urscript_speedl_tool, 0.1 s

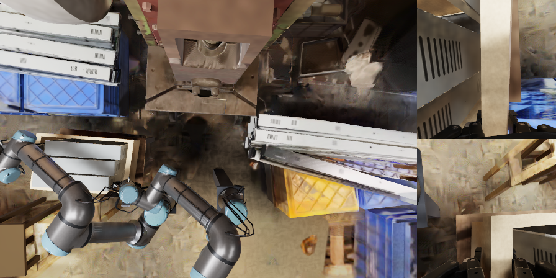R -375 1304 -298, -30 95 -7, -95 -29 13, 36. L -806 1306 -87, 27 96 12, -96 25 14, 34. Camera 1539, 5 100 -5, 100 -5 0

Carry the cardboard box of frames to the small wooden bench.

speedl(in_tool([0.000, -0.001, 0.004, 0.00, 0.00, 0.00]), a=5) # right
rq_move(254) # right
speedl(in_tool([0.001, 0.001, 0.005, 0.00, 0.00, 0.00]), a=5) # left
rq_move(255) # left
